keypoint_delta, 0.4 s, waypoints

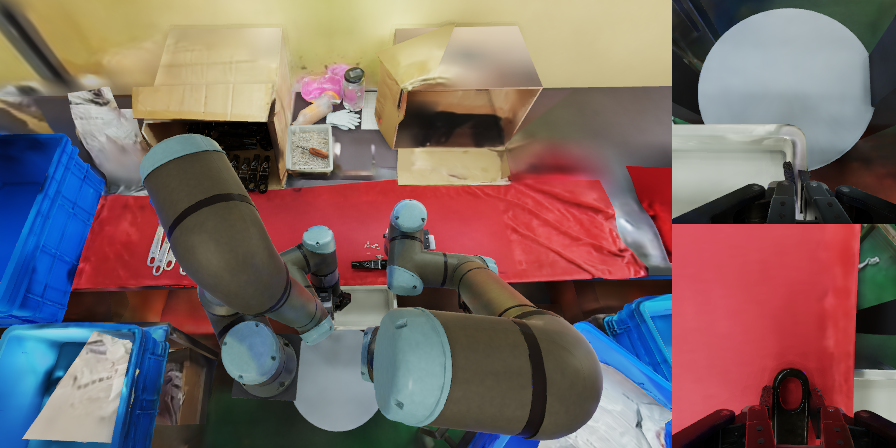R 164 982 404, 3 100 5, 2 5 -100, 33. L -17 1058 277, 8 94 -34, -100 8 -2, 5. Camera 1002, 0 88 48, 100 0 0

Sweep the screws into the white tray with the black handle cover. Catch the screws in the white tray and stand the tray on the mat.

R500501472500501468499498532 L500500500505499500495500500
